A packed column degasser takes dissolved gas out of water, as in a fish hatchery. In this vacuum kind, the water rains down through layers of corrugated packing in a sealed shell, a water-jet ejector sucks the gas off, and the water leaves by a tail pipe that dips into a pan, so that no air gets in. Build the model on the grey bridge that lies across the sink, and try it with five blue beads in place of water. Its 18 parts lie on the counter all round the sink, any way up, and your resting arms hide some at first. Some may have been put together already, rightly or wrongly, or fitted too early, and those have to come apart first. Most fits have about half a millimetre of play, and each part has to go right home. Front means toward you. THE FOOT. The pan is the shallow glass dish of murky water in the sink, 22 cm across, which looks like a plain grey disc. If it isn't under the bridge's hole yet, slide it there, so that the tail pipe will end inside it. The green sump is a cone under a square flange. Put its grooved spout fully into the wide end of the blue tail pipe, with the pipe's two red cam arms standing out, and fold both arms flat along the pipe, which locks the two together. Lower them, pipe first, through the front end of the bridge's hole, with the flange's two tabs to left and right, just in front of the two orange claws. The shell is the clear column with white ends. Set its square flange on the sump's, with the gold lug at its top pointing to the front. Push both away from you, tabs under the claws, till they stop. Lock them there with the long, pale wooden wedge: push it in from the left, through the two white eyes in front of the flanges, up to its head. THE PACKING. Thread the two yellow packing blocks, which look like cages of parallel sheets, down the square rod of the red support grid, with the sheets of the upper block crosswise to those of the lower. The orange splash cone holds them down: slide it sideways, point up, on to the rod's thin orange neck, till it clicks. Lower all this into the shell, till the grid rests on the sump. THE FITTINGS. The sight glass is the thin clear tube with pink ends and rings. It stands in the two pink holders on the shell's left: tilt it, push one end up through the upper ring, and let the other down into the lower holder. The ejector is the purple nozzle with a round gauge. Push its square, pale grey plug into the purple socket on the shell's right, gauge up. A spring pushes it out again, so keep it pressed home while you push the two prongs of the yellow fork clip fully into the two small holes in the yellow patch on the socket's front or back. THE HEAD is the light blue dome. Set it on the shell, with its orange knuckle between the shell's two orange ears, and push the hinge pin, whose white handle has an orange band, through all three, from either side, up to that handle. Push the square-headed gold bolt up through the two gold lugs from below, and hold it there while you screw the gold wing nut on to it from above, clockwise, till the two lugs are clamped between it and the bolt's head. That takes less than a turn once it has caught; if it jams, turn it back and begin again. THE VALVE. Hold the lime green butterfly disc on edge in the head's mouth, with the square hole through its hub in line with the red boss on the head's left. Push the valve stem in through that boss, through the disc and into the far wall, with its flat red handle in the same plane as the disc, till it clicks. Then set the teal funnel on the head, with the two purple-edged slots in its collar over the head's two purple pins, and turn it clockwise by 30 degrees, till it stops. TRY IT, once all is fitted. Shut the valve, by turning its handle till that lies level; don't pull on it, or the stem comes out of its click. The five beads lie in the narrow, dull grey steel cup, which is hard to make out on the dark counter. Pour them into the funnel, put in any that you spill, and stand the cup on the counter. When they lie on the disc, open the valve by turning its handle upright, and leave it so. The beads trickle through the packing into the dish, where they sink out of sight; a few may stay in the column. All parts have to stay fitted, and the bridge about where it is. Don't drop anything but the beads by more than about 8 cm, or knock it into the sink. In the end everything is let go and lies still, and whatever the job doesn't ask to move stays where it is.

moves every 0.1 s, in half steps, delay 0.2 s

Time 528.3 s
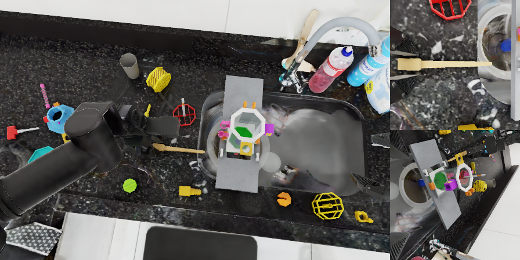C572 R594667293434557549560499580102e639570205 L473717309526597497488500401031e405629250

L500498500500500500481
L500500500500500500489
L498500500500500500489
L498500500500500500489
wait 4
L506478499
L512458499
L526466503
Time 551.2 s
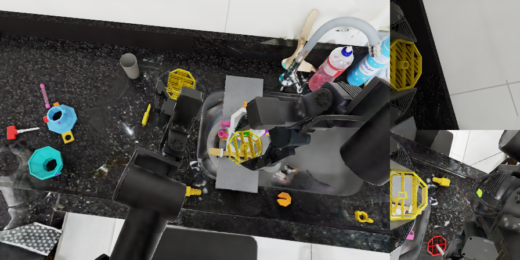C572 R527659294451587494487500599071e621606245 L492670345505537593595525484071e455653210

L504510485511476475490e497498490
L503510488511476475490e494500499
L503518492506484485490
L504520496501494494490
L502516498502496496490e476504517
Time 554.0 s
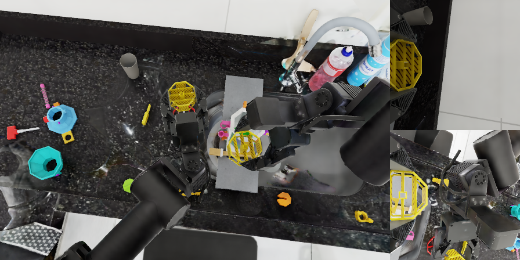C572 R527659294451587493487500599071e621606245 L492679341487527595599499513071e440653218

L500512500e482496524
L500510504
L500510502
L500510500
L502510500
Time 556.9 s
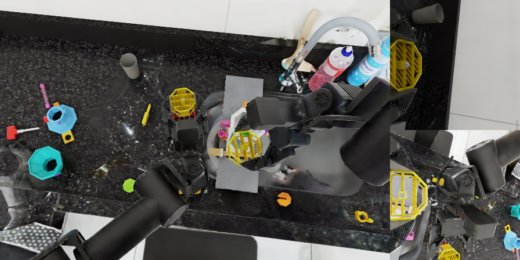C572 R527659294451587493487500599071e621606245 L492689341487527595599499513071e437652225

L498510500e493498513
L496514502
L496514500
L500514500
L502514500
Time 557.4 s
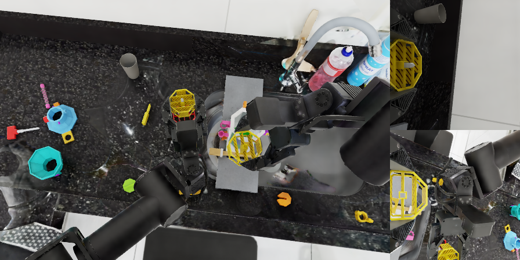C572 R527659294451587493487500599071e621606245 L491691341487527595599499513071e436652226

L500514500
L500514500
L500514500e499498512
L502514500e498498514
L498514502
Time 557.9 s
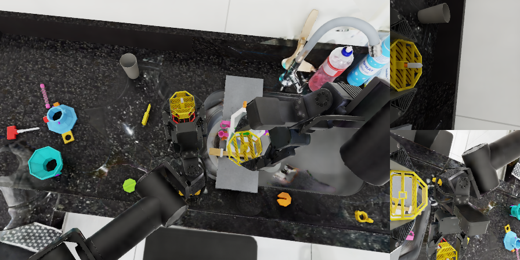C572 R527659294451587493487500599071e621606245 L491695341487527595599499514071e438652227

L496514500
L498514498
L500514500
L500516500
L500514500
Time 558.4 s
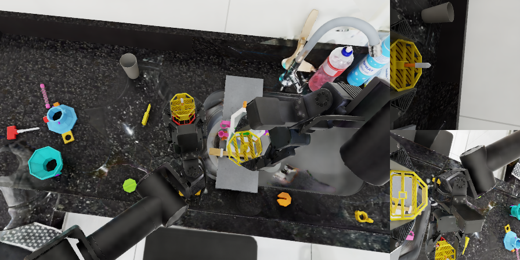C572 R527659294451587493487500599071e621606245 L491698341487527595599499513071e438652228

L500514500
L500514500e500498514
L500514500e498498514
L498512502
L496514500
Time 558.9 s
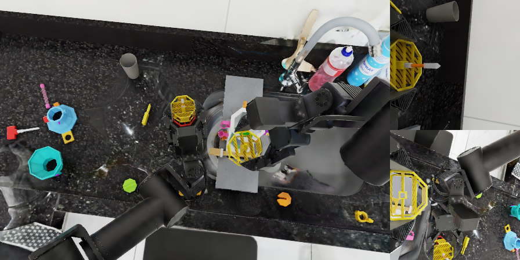C572 R527659294451587493487500599071e621606245 L492701341487527595599499513071e440652229

L500516500
L502514500
L500514500
L500512500
L500514500e501498514
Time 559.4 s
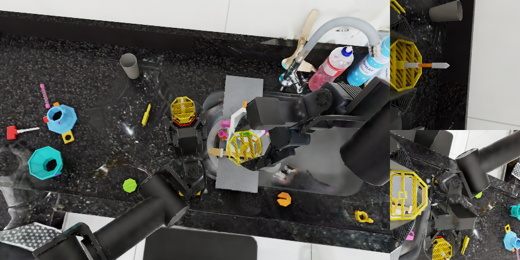C572 R527659294451587493487500599071e621606245 L491704342487527595599499513071e441652230

L500514500e502498516
L498512502
L494512501
L498510500
L500508500
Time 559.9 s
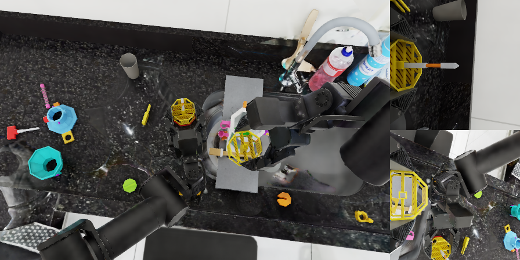C572 R527659294451587493487500599071e621606245 L491707341487527595599499513071e442652232

hold
hold
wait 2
R473510513 L498500484
R448518524 L495500468
R433522527 L491504457
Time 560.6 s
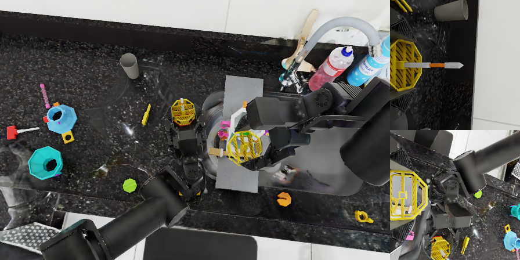C572 R526659294451587494487500599071e620607246 L491708341487527595599499514071e443652232

R456514521 L491506469
R458514521 L493504471
R449518528 L492502465
R435522529 L491504457
R456514521 L493506469
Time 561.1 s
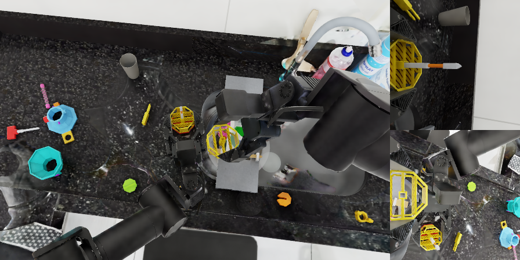C572 R515663299451587493487500599071e611610254 L491708335487527595599499514071e440652229

R458514521 L493504471
R449518528 L490502465
R439522527 L490504459
R456514521 L493504469
R466510518 L493502475
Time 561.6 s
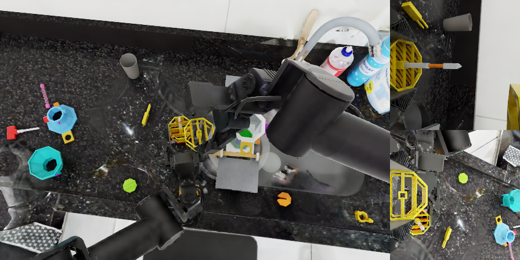C572 R500668305451587493487500599071e598614262 L489708326487527595599499514071e436652224

R468510520e469510507 L493502477
R468510518502500502490e469510507 L493504477
R473510509 L494504481
R481508508 L494502485
R483508506 L495500487
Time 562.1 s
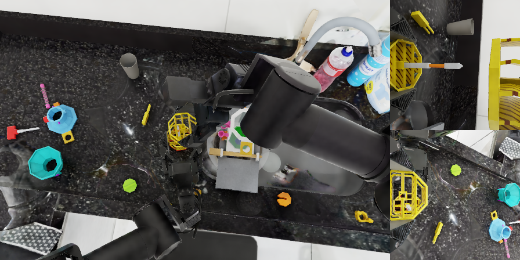C572 R491671310451587494487499599071e588616265 L488709321487527595599499514071e434652221

R485506508 L497500488
R487506507 L497502488
R487504507 L497502488
R487504507 L495502488e490498503
R493502507 L495502492
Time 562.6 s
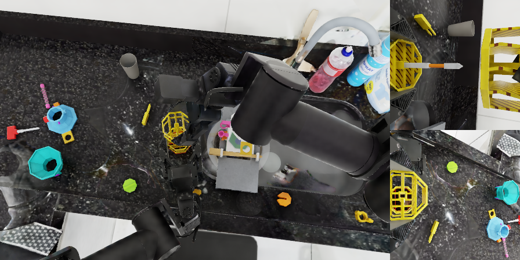C572 R487673311451587494487500599071e585616266 L488708318487527595599499514071e433652220

R498500504
R500498504
R500498504 L496500498
R500498504 L496500498
hold
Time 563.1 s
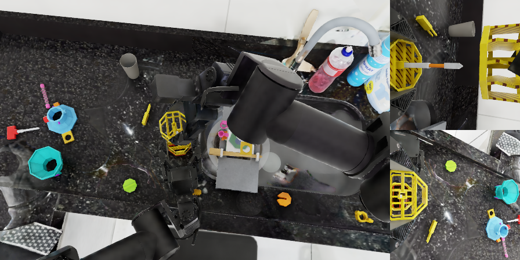C572 R485673312450587494487500599071e583616267 L488709317487527595599499513071e433651220

hold
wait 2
R500510500 L500502500498500500516
R500518500 L500502500498500500516
R502520498 L500500500500500500514
R502514496 L500500500500500500506
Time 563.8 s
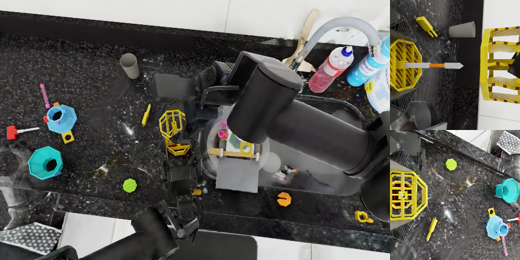C572 R486674313451587494487499599071e583616267 L488709317487528595599499513076e432651220

R502514496
R502516498
R502520498
R502518498
R502512496
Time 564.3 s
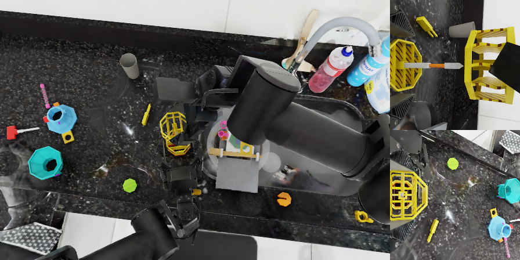C572 R486677313451587494487499599071e583617266 L487709317487528595599499513086e432651220

R500506496
R500504498
R500504498
R500504496
R500502496
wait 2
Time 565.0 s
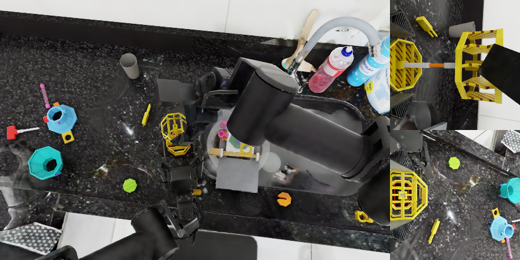C572 R486679312451587494487499599071e583618266 L488709317487528595599499513086e432651220

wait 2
R502500498
R502502498
hold
R502506502
R500508502
R500508500
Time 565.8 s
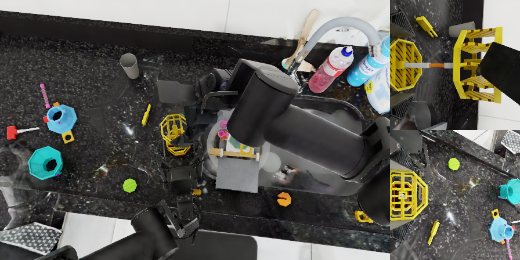C572 R486679312451587494487499599071e583618265 L488709317487528595599499513086e432651220

R500506498
R498506500
R500508500e500494504
R498512500e500494504
R502512502
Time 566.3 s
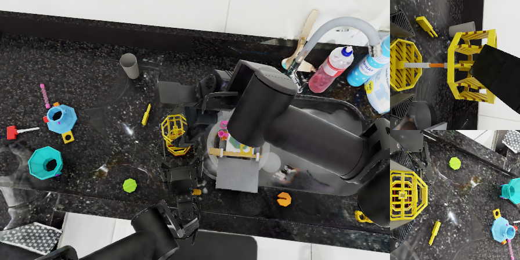C572 R486681312451587494487500599071e583619265 L488709317487528595599499513086e432651220

R502510502
R500510500
R500514500
R500512500
R498512500
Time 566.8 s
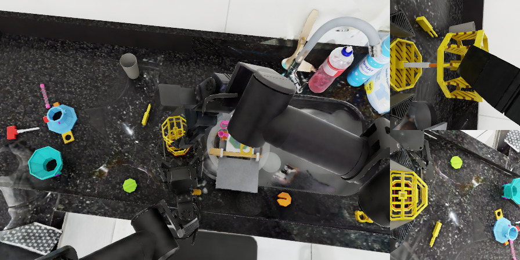C572 R486684312451587494487499599071e583619265 L488709317487528595599499513086e432651220

R498514500
R498512498
R498512498
R496512498
R498512498
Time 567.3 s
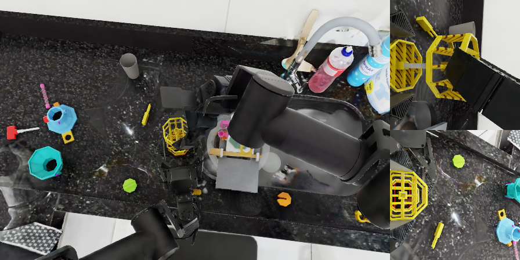C572 R486687312451587494487500599071e583620265 L488709317487528595599499513086e432651220

R498512498
R498514500
R498512498
R498508498
R496506498e499492506
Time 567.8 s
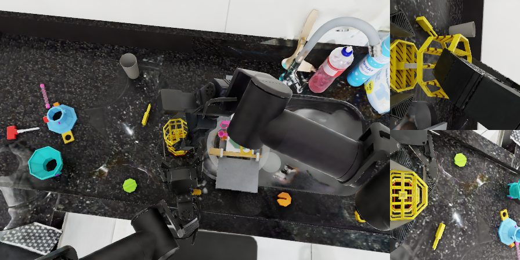C572 R486689312451587494487499599071e582621264 L488709317487528595599499513086e432651220

R496504498e499492506
hold
R500498504
R500498504
R500498504
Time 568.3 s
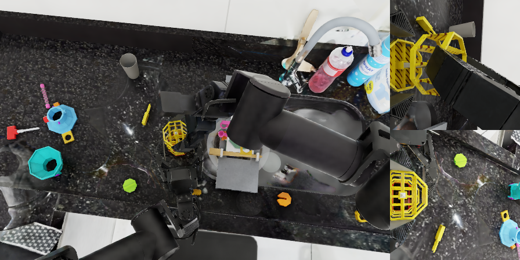C572 R486691312451587494487500599071e582620264 L488709317487528595599499513086e432651220

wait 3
R502500500502500498490
R502502498
R500506498
R502508500
R500510498
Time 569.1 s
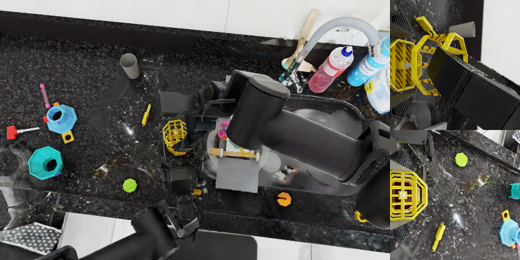C572 R486691312451587495487499599071e582620265 L488709317487528595599499513086e432651220

R500510496
R500514496
R498516496
R500516496
R500518496
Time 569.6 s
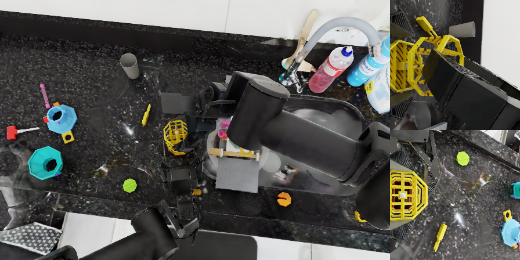C572 R486693312451587495487499599071e582620264 L488709317487528595599499513086e432651220

R500518496
R498516496
R500518496
R498516496
R498516496
